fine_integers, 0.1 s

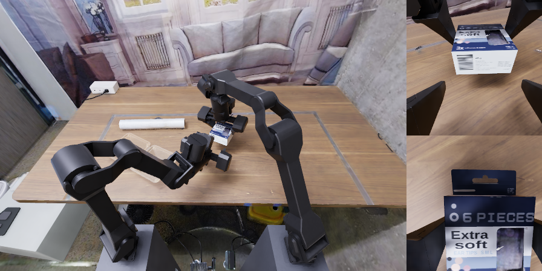R 407 -56 91, 16 -15 -98, -46 -88 6, 72. L 326 -13 83, 81 -44 -38, -47 -88 0, 86. Camera -146 5 631, 69 3 -72, 1 -100 -2
40671,-5590,9093,29372,-7133,2947,7209,32577,-1276,8337,23351,-5911,15637,8590

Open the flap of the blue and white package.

40675,-5587,9099,29372,-7133,2945,3148,34683,-2590,8208,23326,-5454,15860,8600
